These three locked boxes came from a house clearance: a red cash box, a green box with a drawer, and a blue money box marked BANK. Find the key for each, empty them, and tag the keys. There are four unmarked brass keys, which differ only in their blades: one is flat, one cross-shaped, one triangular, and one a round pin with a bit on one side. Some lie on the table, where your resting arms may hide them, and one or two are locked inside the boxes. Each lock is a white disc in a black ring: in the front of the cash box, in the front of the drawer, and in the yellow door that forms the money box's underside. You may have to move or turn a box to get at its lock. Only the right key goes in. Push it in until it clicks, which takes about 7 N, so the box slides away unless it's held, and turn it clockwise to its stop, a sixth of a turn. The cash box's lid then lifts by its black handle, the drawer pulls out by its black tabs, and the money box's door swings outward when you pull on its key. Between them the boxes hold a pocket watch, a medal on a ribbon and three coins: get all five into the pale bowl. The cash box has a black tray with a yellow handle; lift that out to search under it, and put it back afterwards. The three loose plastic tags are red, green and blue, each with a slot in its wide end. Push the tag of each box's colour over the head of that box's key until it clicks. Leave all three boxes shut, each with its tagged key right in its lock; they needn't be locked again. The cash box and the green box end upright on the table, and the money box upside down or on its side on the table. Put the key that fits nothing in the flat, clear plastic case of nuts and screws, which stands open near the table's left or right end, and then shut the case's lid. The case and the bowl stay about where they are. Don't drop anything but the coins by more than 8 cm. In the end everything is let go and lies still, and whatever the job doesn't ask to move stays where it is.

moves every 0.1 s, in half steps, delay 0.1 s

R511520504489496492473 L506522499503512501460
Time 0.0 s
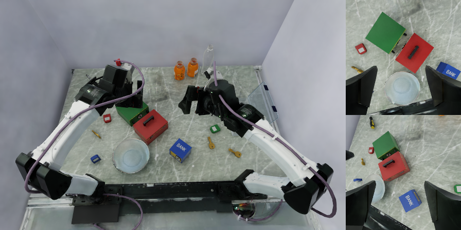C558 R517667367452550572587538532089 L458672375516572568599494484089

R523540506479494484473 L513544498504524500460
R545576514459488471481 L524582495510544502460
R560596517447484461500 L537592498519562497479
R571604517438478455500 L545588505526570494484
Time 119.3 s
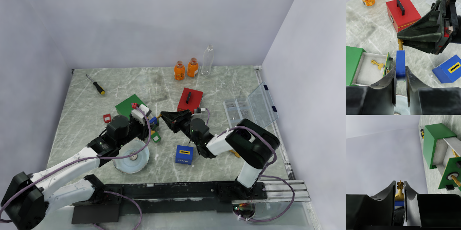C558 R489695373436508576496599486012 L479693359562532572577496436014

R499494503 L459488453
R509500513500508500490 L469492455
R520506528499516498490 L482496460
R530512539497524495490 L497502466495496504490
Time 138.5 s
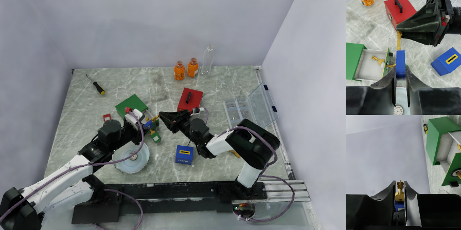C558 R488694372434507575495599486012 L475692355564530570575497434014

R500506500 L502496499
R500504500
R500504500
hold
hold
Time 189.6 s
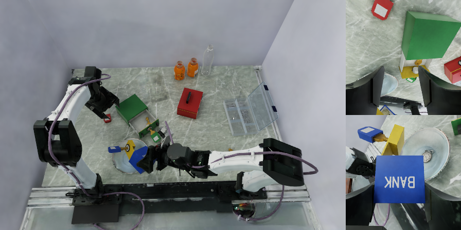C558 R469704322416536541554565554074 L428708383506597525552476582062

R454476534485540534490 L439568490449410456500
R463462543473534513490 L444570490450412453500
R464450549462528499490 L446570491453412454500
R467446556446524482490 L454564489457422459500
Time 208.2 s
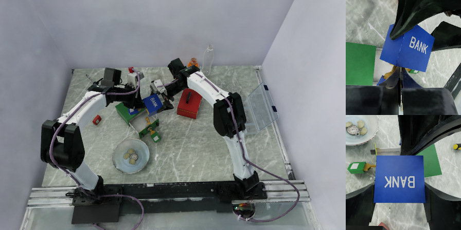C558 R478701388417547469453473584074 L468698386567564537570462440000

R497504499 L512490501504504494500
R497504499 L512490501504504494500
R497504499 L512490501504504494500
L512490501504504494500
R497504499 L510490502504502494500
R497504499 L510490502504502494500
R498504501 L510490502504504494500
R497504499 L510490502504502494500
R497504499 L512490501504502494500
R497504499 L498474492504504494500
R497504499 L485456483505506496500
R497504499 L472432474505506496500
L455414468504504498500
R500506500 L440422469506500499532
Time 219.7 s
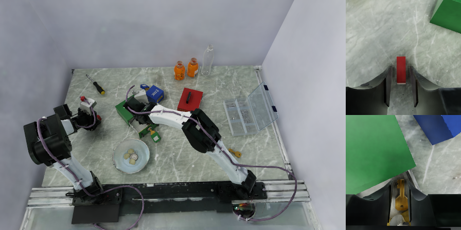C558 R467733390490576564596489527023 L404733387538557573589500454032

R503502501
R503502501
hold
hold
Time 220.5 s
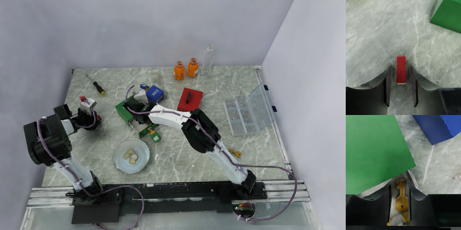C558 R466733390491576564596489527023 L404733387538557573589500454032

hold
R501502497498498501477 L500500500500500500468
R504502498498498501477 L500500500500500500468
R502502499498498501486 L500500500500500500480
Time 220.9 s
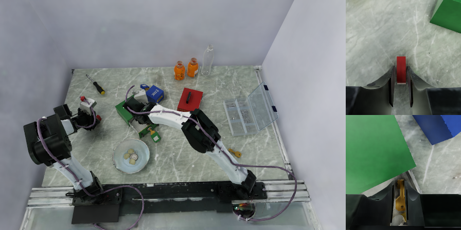C558 R467733390491576564596489527013 L404733387538557573589500454013

R501502497498498501488 L500500500500500500488
R500502496500498500488 L500500500500500500488
R500502496500498500488 L500500500500500500488
hold
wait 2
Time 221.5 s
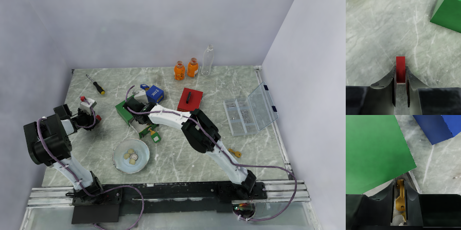C558 R467733390491576564596489527013 L404733387538557573589500454014

hold
R498496501
R495490504
R493486508
R487482511
R487478511
R488474512
R489474510
R491474509
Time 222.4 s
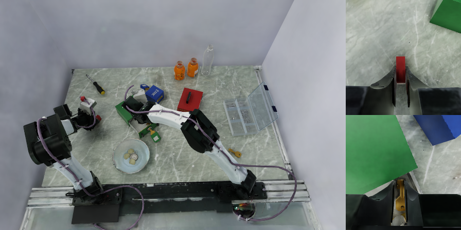C558 R466733390492577563596488527013 L404733387538557573589500454014

R489450510
R490424512
R490398512
R488380512504500507490
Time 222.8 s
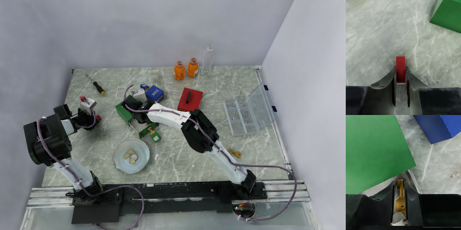C558 R466730390493578562595487527013 L404733387538557573589500454014

R490388512505500506490 L500492500
R493396512505500506490 L500484500
R498422510504500505490 L500458500
R502444508 L502432499
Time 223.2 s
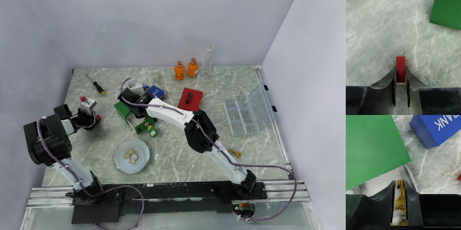C558 R465720390492578562595488527013 L404733387538557573589499454014

R525448506504512505490 L514408497505502506490
R546448504505526506490 L523388502513502514490
R590440498504550507490 L560388495522506527490
R630420496506570508490 L593402485525506537490
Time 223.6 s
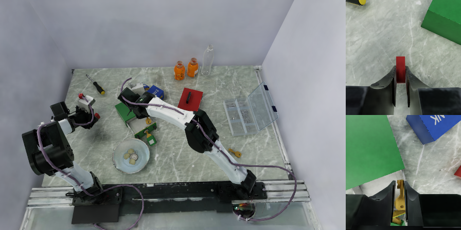C558 R469723388498581559596485522013 L407720386536555575588506453014

R661400497511588508490 L625426469529506546490
R680396494512596507490 L630442465534500550490
R687410490513600505490 L620446472541494556490
R685430487513602503490 L610442479546490558490
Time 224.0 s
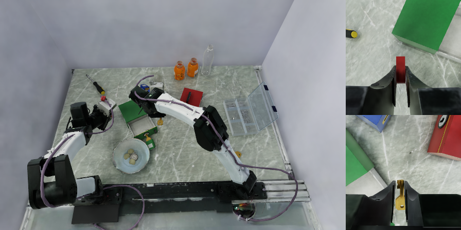C558 R489717386518581555598486488013 L430712379537553577578528444014

R671446485512596501490 L605442486551486558490
R659454484512588501490 L598442487555482558490
R632456487513572500490 L595446489558480559490
R610456488513560500490 L596446491561478557490
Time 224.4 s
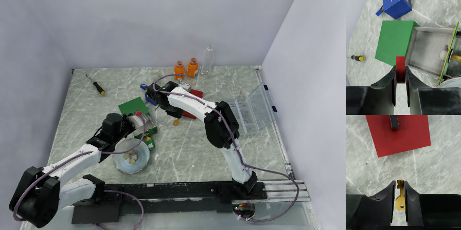C558 R515716383544581539581483444013 L459708371532545583556562444014

R571454490515542499490 L596450491563478556490
R546460489513528500490 L603442492567480554490
R517460485513512500490 L615432493570482548490
R501460484513502500490 L629420495573486540490
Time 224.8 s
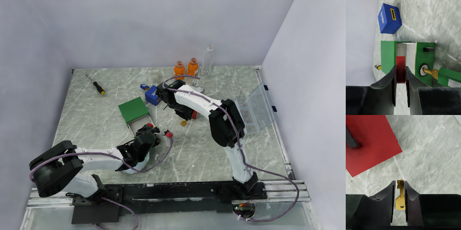C558 R522717381550581532570483431013 L478713365524537590524587458014

R496456488512498501490 L623428493570488533490
R495452494512498501490 L612440487563488529490
R499452498512500501490 L587452491552486519490
R503452501512500501490 L572458492542486513490
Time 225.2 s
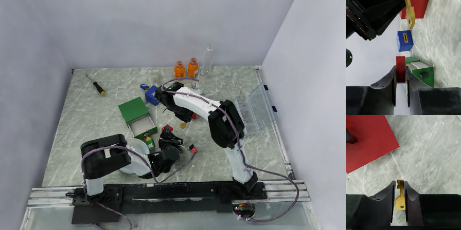C558 R520718379550581532571483432013 L499713362524517596499598483014

R505452502512500501490 L545462505530486501490
R505452502512500501490 L531468514522486494490
R505452502512500501490 L515476513513486491490
R506452504512500501490 L509484509511488490490
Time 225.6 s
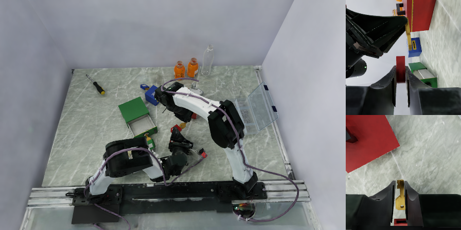C558 R520717379550581532571484431013 L507713363523508597495600493014

R506454504511500499490 L500484504508488489490
R506466504508500498490 L497480504506488490490
R504482505 L497476504505488488490
R499494507 L497476504505490488490
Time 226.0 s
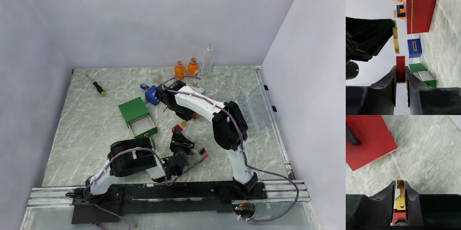C558 R522712379550579536571486431013 L507714363522507597494600494014

R496500506 L497476504505490488490
R495502504 L497476504505490488490
R496506502 L499480503505490491490
R498508501 L499486503504494494490
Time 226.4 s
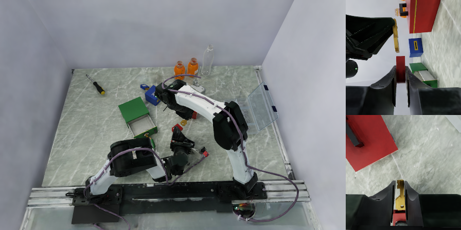C558 R521711379550579536571487431013 L507712364520505598498600496014

R498508501 L498494501
R498508501
R498508501 L499504498
R498508501 L500506500
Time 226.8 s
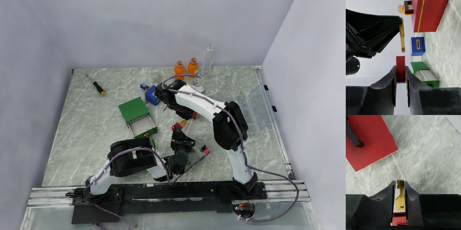C558 R521710380550579537571487431013 L507710364518503598500600497014

R498508501 L500506500
R498508501 L502506499
R498508501 L502504499
R498506501 L502504499
R498504501
hold
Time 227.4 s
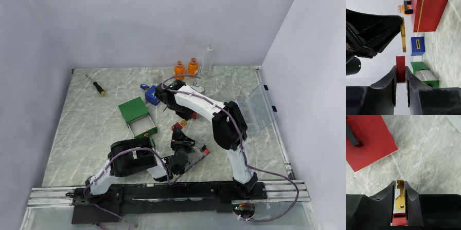C558 R521711379550579536571486431013 L507710364518503598500600497014

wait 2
L499506498499500498490
L501508497502498495490
L501510497503498492490
L503510496504498489490
L505500497505498487490
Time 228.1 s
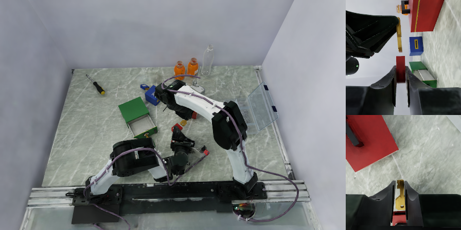C558 R521711380550579536571487431013 L506714364517503598499600497014

L505492497506498486490
L505490497506496486490
L505488497505496487490
L505486497503496487490
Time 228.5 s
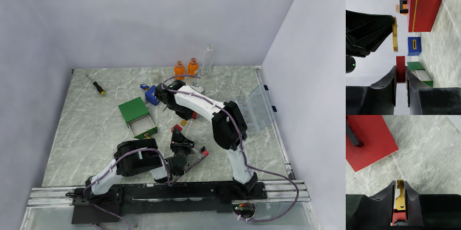C558 R521711380550579536571487431013 L506715364517501599502600498014

L504486500504496489490
L504486500502498490490
L506486499502498490490
L504490498501498493490
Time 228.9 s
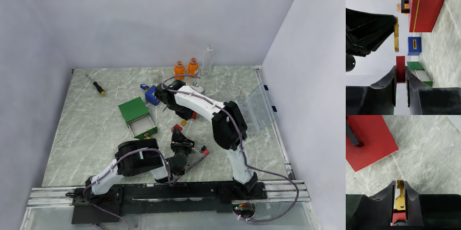C558 R521711380550579536571487431013 L506714364516500599504600499014

L502492499
L502494499
L501496497
L503496496
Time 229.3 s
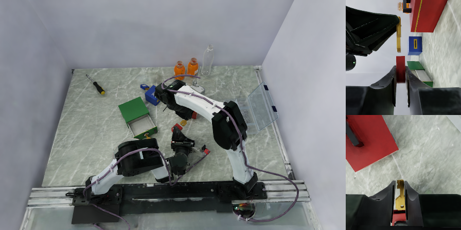C558 R521711380550579536571487431013 L506713364515500599506600499014

L504496498
L502496499
hold
hold
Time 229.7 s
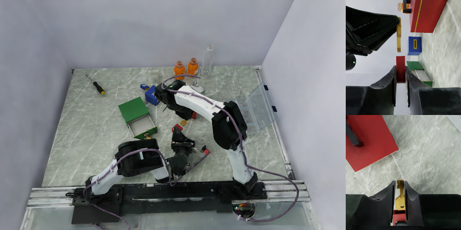C558 R521711380550579536571487431013 L507713364515500599507600499014

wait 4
L500496500
L500494500
L500492500
L500492500
L500494500
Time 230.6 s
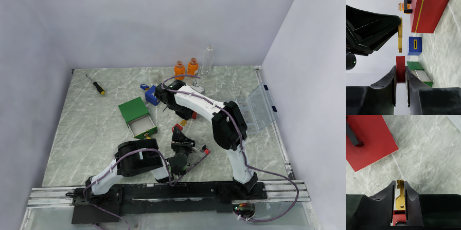C558 R521711380550579536571487431013 L507713364515499599508600499014

hold
hold
hold
hold
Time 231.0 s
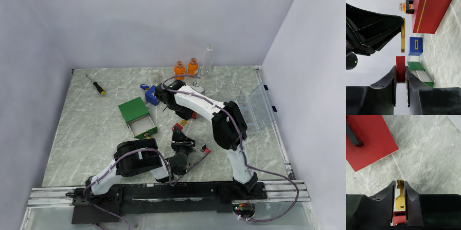C558 R521711380550579536571487431013 L507712364515499599508600500014

R499500498 L498504501
R496500497
R496500495500498500490
R493500495 L500504500
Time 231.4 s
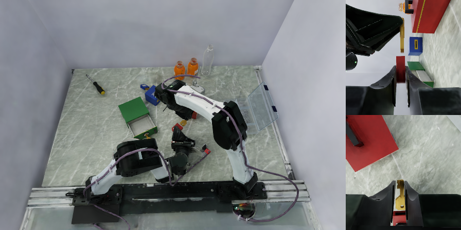C558 R521711380550579536571487431013 L507712364515500599507600499014

R496500495 L500504500
R496500495
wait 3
L497504499
hold
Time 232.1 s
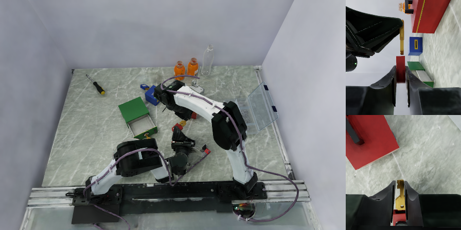C558 R520711379550579537572487431013 L507712364515500599507600499014

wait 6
R499500498 L500504500
R496500497 L500506500
L500506500
L500506500
L500506500
L500506500
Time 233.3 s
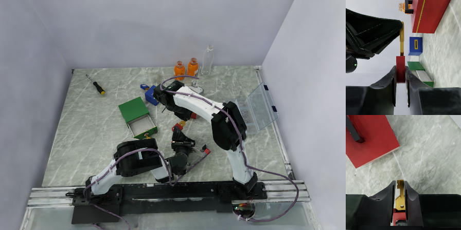C558 R520711379549579537572487431013 L507712364515499599508600499014

L500506500
L500506500
L500506500
L500506500
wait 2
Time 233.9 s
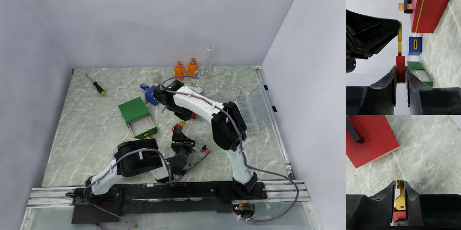C558 R520711379549579537571487431013 L507713364515500599507600499014

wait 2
R499502498500498500490
R496502497
R496502497 L500498500
R496502497
R496502497500496500490
R496502497 L500496500
R496502497 L500496500
R496502497 L500496500
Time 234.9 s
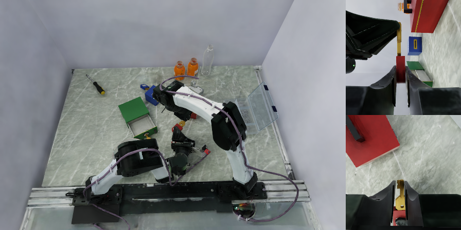C558 R519711378549579537572487432013 L507713364515500599507600499014

R496502495 L500494500
R496502495 L500494500
R493502495 L500494500
R494502492500496500490 L502494499
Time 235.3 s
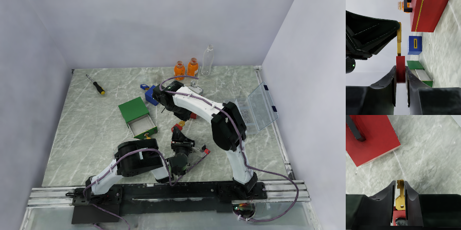C558 R519711378549579537572488432013 L506713364514500599507600499014

R494502492 L502496499
R496502493 L503496501
R496504493 L503496501
R496504493 L503496501
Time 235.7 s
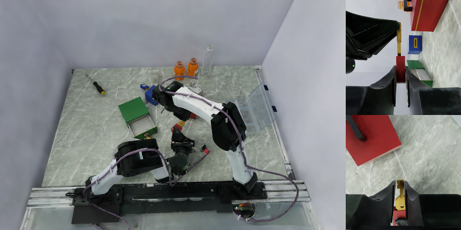C558 R518711379549578538572488432013 L506713364514500599507600499014

R496504493 L504496500
R498502492 L504494500
R499500494 L506492499
R499500494 L506492499
R499498494 L504492500
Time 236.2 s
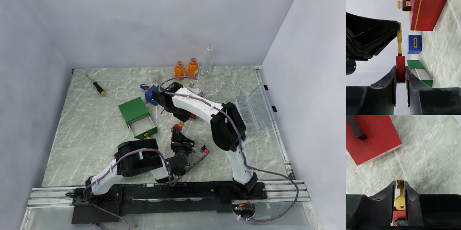C558 R518712378549578539573488433013 L506713364514500599506600499014

R504496498 L503494501
R504496500 L503494501
R504496498 L503494501
R504496498 L503494501
R502496499 L503494501
R503496501 L503494501
L503496501
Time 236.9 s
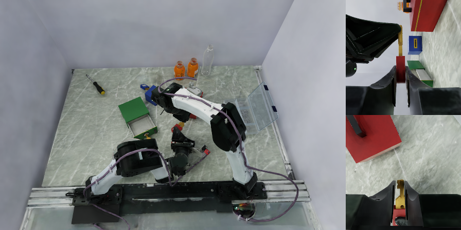C558 R518712377548578539574487433013 L506713364515500599506600499014

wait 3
R496498497 L506498504
R493500495500498500490 L511498508
R489500492500496500490 L515496513
R484500490 L522496518
R484500490 L520498517
R484502495 L512502514
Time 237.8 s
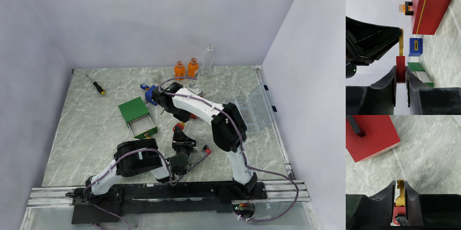C558 R518711377548579538574487434013 L508712364516499599508600499014

R487506502 L501506506
R487506502 L496508500
R487506502 L494508501
R487506502 L494508501
R487506502 L494508501
R487506502 L494508501
R487506502 L494508501
R489506501 L494508501
R489506501 L496508500
R489506501 L496508500
R491506500 L496506500
R491506500 L496506500
R494506501 L498506501
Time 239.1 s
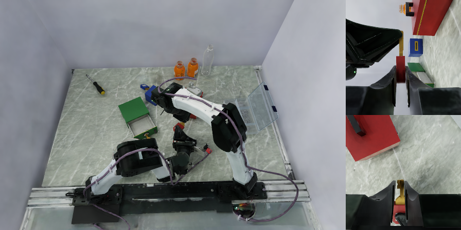C558 R518711377548578539574487434013 L508711364515499599508600499014

R496504500 L498506501
R498504501 L500506500
R498504501 L500506500
R498504501 L501506502
R498504501 L501506502
R498504501 L500506500
L500504500
